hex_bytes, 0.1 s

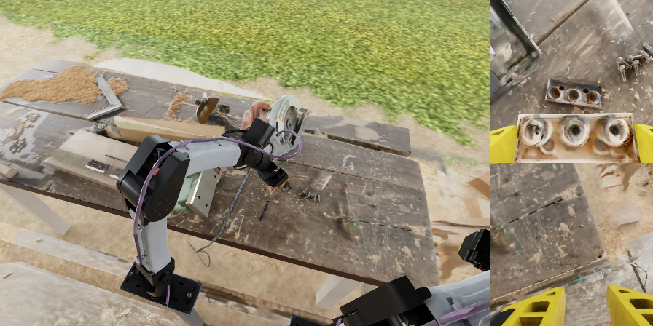R 466 511 180, 26 87 41, 84 1 -55, 29. L 97 664 516, 53 78 32, 51 1 -86, 79. Camera 777, 0 78 63, 100 0 0

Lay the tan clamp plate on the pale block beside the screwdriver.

800800800800800800B0579C7A87708317F37D2990
